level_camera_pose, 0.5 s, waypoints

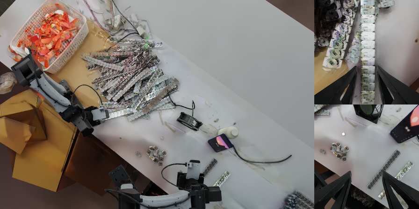R 142 1170 -129, -1 92 39, 100 4 -6, 68. L -296 1305 142, 46 88 8, 27 -5 -96, 46. Camera 1323, 0 99 16, 100 0 0
R535792218499592539600504494068 L426826285546588508527495404046

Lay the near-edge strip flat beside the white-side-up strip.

R535792218499592538600504493069 L426826285545589509525497403046
